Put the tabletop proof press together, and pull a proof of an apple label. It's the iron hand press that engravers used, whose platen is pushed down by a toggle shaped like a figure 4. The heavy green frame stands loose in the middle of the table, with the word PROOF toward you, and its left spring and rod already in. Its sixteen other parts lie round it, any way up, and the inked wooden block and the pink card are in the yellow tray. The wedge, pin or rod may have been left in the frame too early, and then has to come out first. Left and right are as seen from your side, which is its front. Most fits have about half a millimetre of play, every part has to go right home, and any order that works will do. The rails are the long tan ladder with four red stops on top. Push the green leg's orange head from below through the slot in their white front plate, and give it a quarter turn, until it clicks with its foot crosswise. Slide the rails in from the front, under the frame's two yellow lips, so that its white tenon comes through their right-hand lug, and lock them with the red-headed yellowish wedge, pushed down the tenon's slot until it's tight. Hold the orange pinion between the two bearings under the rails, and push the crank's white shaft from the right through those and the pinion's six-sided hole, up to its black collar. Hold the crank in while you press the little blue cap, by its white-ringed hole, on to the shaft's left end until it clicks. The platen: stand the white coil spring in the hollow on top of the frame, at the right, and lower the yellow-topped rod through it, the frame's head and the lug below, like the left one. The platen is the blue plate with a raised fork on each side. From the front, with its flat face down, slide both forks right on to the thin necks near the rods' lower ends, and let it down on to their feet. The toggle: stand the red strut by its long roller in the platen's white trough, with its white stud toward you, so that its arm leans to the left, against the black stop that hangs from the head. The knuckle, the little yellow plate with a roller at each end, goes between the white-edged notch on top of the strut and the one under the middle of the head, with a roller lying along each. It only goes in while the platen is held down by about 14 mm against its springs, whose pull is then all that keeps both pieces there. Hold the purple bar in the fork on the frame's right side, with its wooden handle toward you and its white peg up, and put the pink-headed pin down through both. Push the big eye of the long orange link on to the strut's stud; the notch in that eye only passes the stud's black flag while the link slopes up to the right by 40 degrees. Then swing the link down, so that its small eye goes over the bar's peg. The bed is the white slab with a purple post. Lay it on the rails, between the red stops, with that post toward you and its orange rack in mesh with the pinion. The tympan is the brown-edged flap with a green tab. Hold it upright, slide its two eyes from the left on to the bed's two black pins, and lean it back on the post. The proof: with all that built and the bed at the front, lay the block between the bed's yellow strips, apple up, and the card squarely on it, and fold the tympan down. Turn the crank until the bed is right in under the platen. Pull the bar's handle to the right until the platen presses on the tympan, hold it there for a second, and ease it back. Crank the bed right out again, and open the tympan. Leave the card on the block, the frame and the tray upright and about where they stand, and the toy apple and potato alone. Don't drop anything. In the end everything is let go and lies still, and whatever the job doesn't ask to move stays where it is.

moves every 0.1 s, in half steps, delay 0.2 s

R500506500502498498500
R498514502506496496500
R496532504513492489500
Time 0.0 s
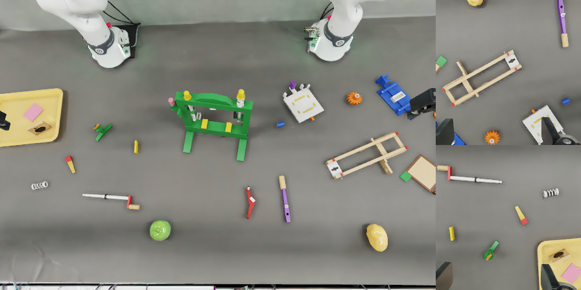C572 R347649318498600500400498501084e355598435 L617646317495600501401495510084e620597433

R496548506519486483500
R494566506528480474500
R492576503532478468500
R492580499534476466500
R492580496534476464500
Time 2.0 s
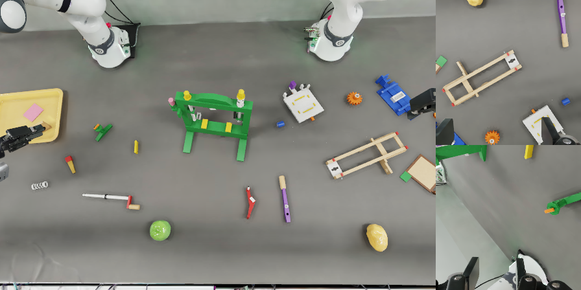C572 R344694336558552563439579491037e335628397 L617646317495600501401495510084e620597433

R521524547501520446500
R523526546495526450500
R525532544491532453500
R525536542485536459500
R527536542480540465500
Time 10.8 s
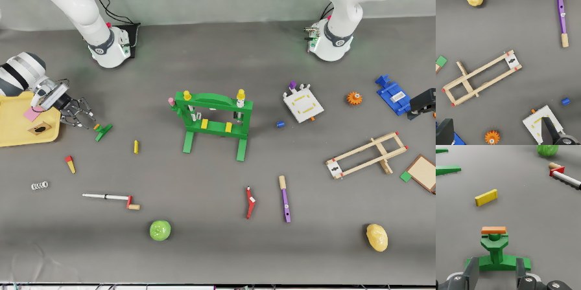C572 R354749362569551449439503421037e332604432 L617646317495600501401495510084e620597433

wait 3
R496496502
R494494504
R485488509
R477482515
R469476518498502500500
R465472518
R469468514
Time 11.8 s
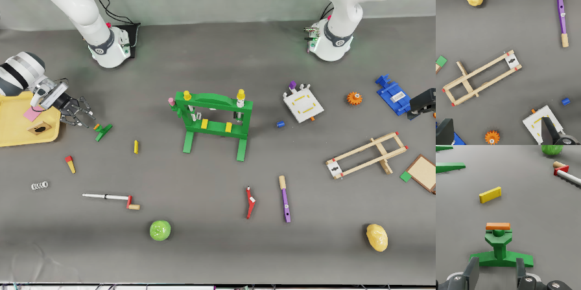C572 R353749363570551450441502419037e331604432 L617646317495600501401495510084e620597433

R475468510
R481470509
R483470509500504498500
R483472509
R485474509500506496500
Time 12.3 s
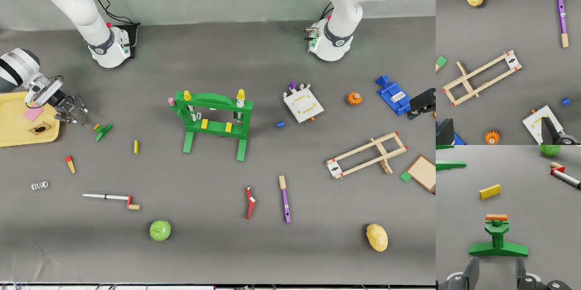C572 R348748366570551449441500419037e331603434 L616646317495600501401495510084e620597433

R486476505500506496500
R488478505498506496500
R492480503
R494480502
R496480502
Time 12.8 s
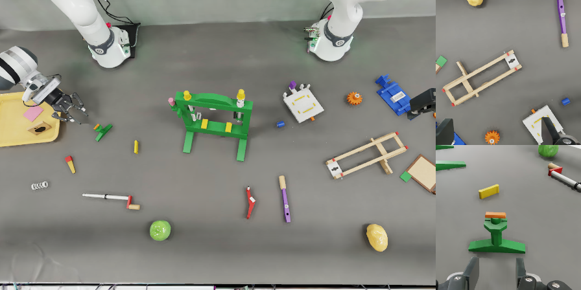C572 R346747366569551449441499419037e331603436 L616646317495600501401495510084e620597433

R498482502
R498482502
R498484502
R498486504
R502492504
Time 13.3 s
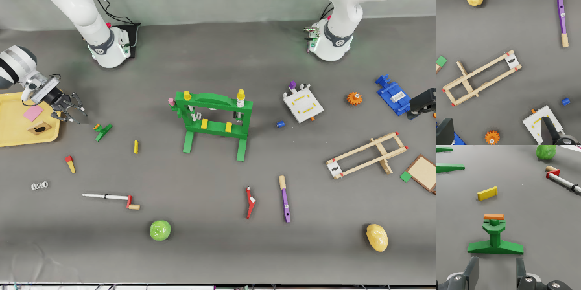C572 R345746366569549448440499420037e331602436 L616646317495600501401495510084e620597433

R506496506
R506500506
R506500504
hold
hold
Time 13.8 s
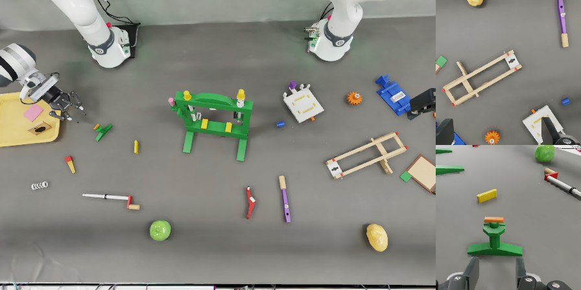C572 R345744367569549447440498420037e332601437 L616646317495600501401495510084e620597433

hold
hold
hold
hold
hold
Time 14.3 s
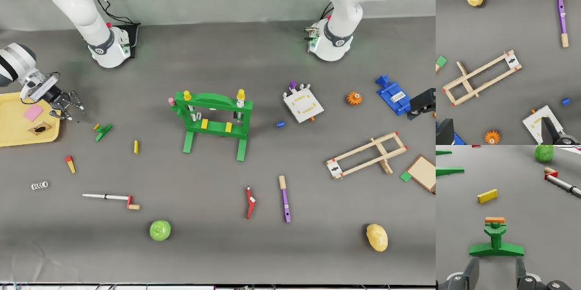C572 R345744367569549447439500421037e333601437 L616646317495600501401495510084e620597433

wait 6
R498502498
R496502498
R504506494
R511510491
R529520480
R546530471
R557538461506502498500
R540534468498506498500
R534536472494508496500e313576576
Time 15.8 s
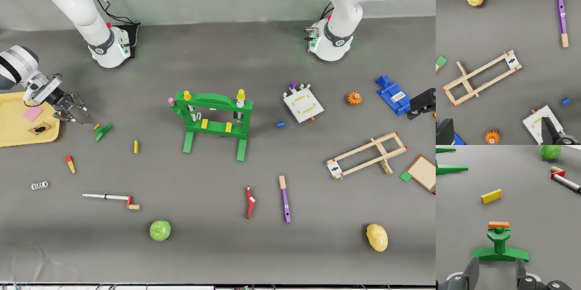C572 R350745365570551450442501419037e333602437 L616646317495600501401495510084e620597433

R524536469492510496500e241626630
R516524467488512495500e239630640
R523504451481510491500e242642644
R523480429473510490500e262648643
R519466415471510488500e304642626
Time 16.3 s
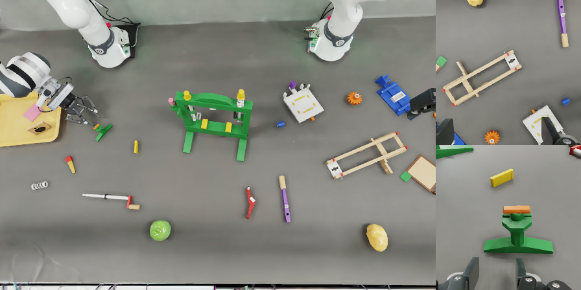C572 R356756369568559457443507418037e322607437 L616646317495600501401495510084e620597433

R519466421473510486500
R520478439481508487500
R521490453486504493500
R518492463488500497500e436582532
R516492467488500499500e442580534
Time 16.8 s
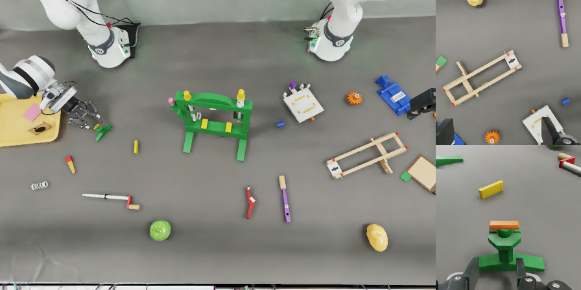C572 R359755362568553450439503421037e296623452 L616646317495600501401495510084e620597433

R514488467490502495500
R512482467490504493500
R506480468490504493500e453572545
R502480472490504495500e461562546
R502478474490506493500
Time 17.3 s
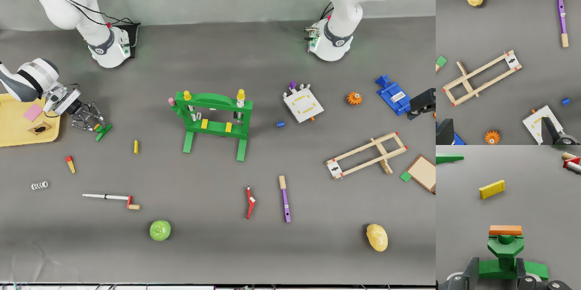C572 R362757360569554451441502419037e290631454 L616646317495600501401495510084e620597433

R505476478491506491500
R505476480490506493500
R503480484492504496500
R505486490494502496500
R506494498
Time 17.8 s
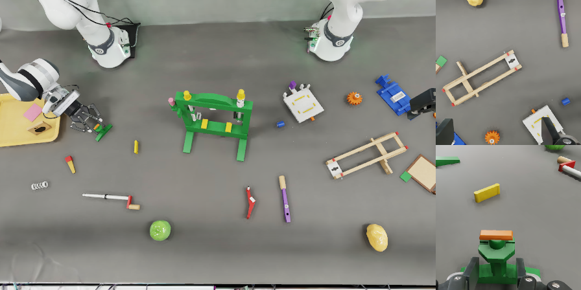C572 R361756357568552449440501420037e286636457 L616646317495600501401495510084e620597433

R506500504
R506502506
R504504506
R502504506
R500504504
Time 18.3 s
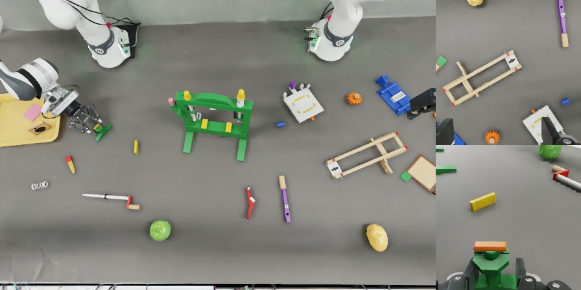C572 R362754356569549447439500421037e285639459 L616646317495600501401495510084e620597433

R500504504
R498504504
R498504504
R498504504
R498504504
R498504504
R498504504
R500504502
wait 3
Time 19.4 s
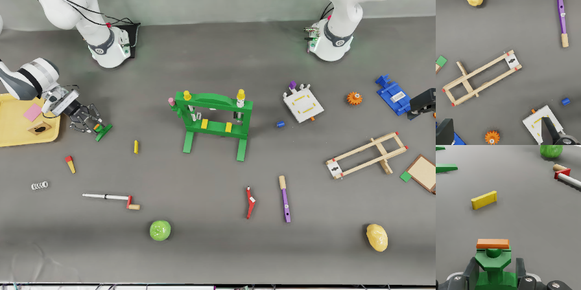C572 R362754357569549447439500421037e285638459 L616646317495600501401495510084e620597433

R502500500500500500462
R500500500500500500462
R500498498500500500464
R498498498500500500481
R498498498500500500484
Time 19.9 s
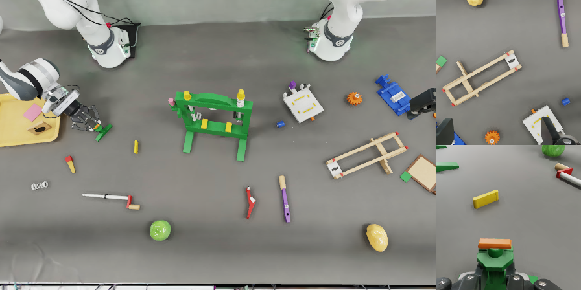C572 R362754357569550448440500420017e285638459 L616646317495600501401495510084e620597433

R498498498500500500484
R498498498500500500484
hold
hold
hold
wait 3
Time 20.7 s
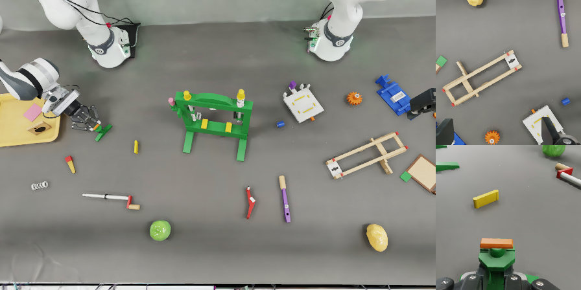C572 R362754357569550448440500420016e286637459 L616646317495600501401495510084e620597433

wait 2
R500492498
R500484498
R502464496e506490528
R502448496e516474537
R508440493503500508490
R512442493507496516490
R523464483510492529490
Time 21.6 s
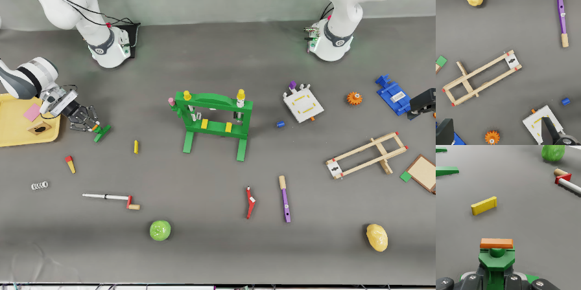C572 R362750354569550448440499420016e287635458 L616646317495600501401495510084e620597433

R532486472516488539490e561422418
R541506460519484545490
R547514449521482549490
R542514435519482553490
R533512424516484557490
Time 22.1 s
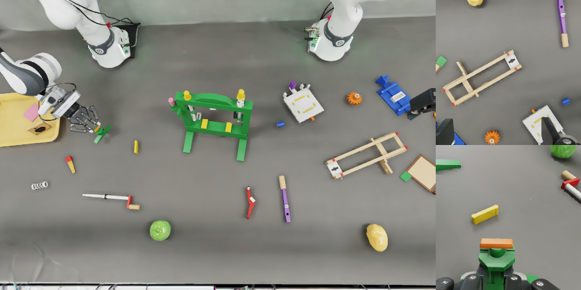C572 R369744350563564456447495415016e297624450 L616646317495600501401495510084e620597433

R517510429513486553490
R502504438509490545490
R495500446508492537490
R491500453506496528490
R493504455506496524490
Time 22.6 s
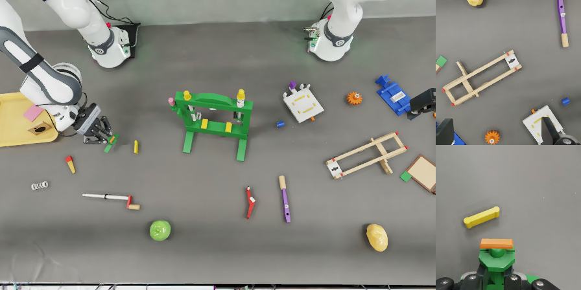C572 R380747340546584471460490409016e327608427 L616646317495600501401495510084e620597433

R499508458509496523490
R503512460509496521490
R506514462509496521490
R506514464509496523490
R506516466511496523490
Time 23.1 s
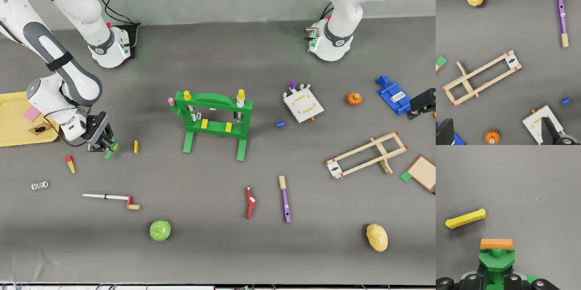C572 R383746333532592476468487406016e347603424 L616646317495600501401495510084e620597433

R504518466511496523490
R502520466511496523490
R507526456514492531490
R513532447518490537490
R520538435519488543490
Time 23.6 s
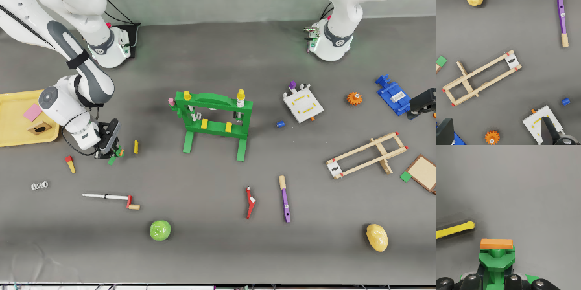C572 R388745327518597482476486404016e356604421 L616646317495600501401495510084e620597433

R527548426519486545490
R525558419521486547490
R521568415521486549490
R515572415521486549490
R511574419517488545490
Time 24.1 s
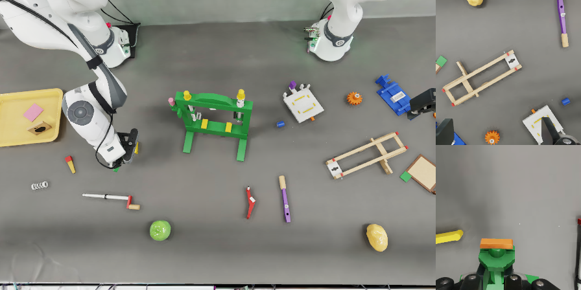C572 R397742319492599491489490401016e367608415 L616646317495600501401495510084e620597433

R500572430514490535490
R492576441512492529490
R481576451510494525490
R474574460509496523490
R472568468507498518490
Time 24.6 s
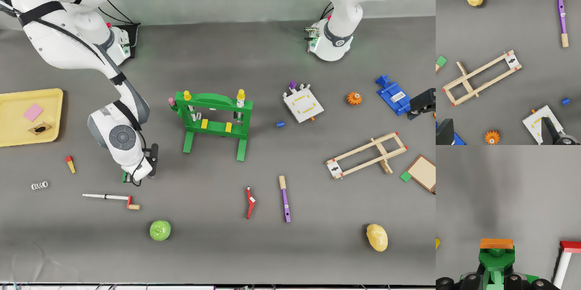C572 R404745309472596497499497400016e377619404 L616646317495600501401495510084e620597433

R471566478505498514490
R469566482505500510490
R467568488505500510490
R465568488505500510490
R467568490505500510490
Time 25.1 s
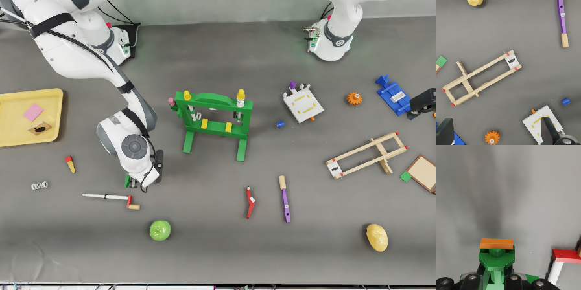C572 R406748306467594498501498400016e380625400 L616646317495600501401495510084e620597433

R467568490505500508490
R466564492503500508490
R466560492503500508490
R466556492503500508490
R466554492503500508490
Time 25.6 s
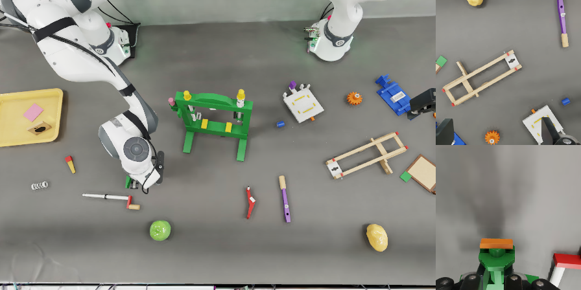C572 R406750305466594499501499400016e381626399 L616646317495600501401495510084e620597433

R466554492503500508490
R466554492503500508490
R472552492504500506490
R482544495
R494528498
R502510498
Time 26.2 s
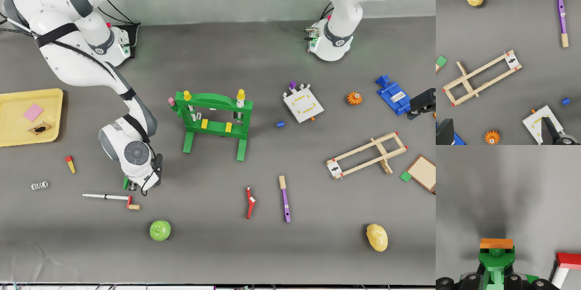C572 R402755305463593500501500400016e381629397 L616646317495600501401495510084e620597433

R504496498
R504490500
R500490502
R498492506
R497494508
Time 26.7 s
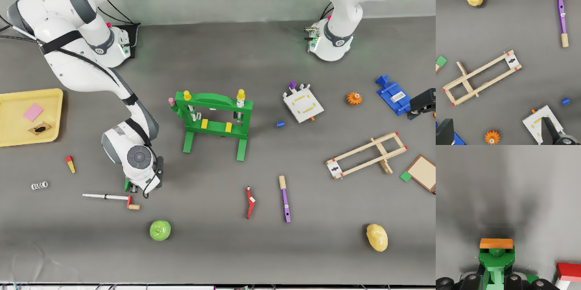C572 R402758304462593500501500400016e382632395 L616646317495600501401495510084e620597433

R497494508
R496496508
R495498510
R495500510
R495500510
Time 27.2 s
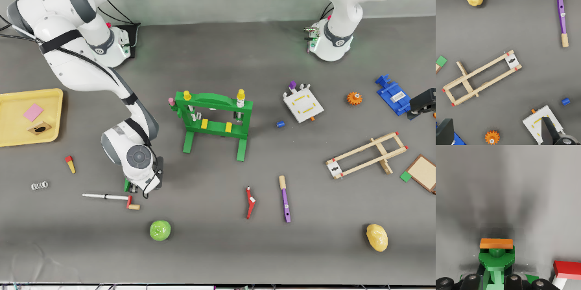C572 R402757303463593500501500400016e382631395 L616646317495600501401495510084e620597433

R498500506
hold
hold
hold
hold
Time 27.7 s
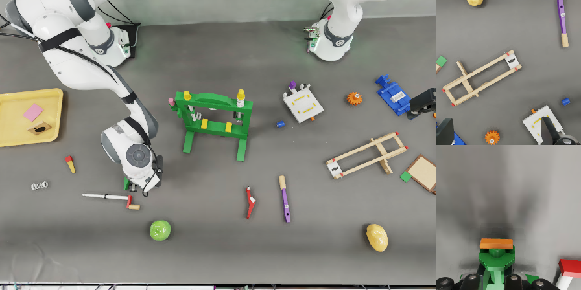C572 R401757305462593500501501400016e382630396 L616646317495600501401495510084e620597433

R500504498
R500504498
R500506500
R500508500
R500512500
R500514498
R500516498
R500518496
R502520496
R502520494
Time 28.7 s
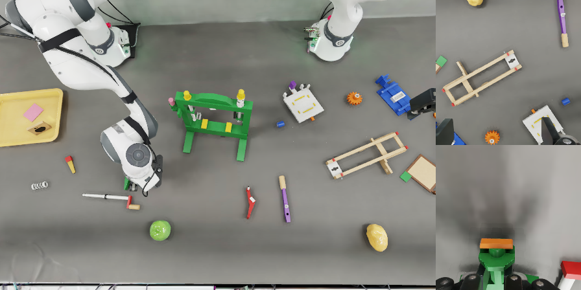C572 R401758305463593500501501400016e382630396 L616646317495600501401495510084e620597433

R502520494
R503518492
R503516492
R503514492
R503512492
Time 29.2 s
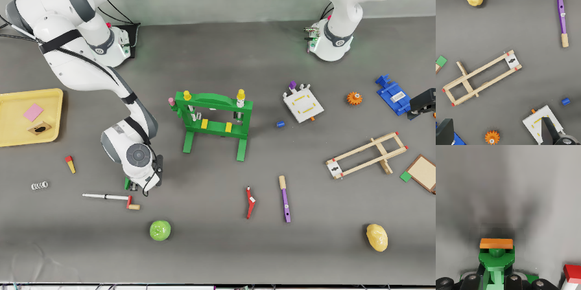C572 R401759305463593500501501400016e382631396 L616646317495600501401495510084e620597433

R503512492
R503512492
R503512492
R500500500
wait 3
R500500500500500500522
R500500500500500500522
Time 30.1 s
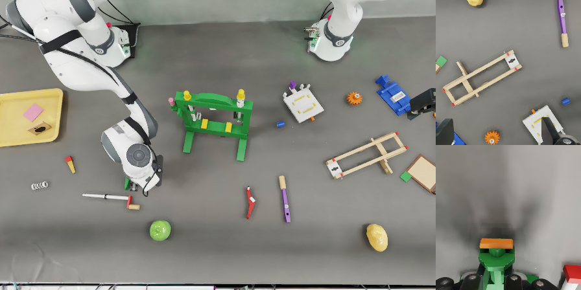C572 R401759305463593500501501400016e382631396 L617646317495600501401495510084e620597433

R500500500500500500522
R500498500500500500512
R502494500
R502492498
R502492498
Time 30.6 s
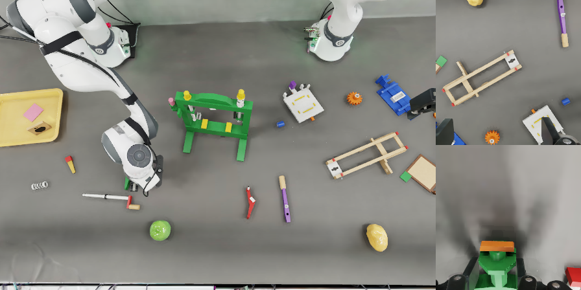C572 R401760305463593500501501400037e382631395 L617646317495600501401495510084e620597433

R502492500
R502492502
R500494502
R498494504
R498496504
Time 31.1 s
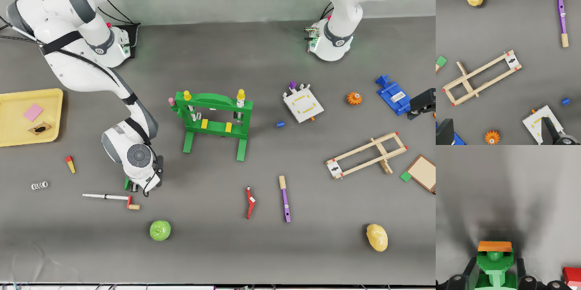C572 R401760305463593500501500400037e382631395 L617646317495600501401495510084e620597433

R498496504
R498496504
R498496504
R498498506
R498498506
R498500504
R498500504
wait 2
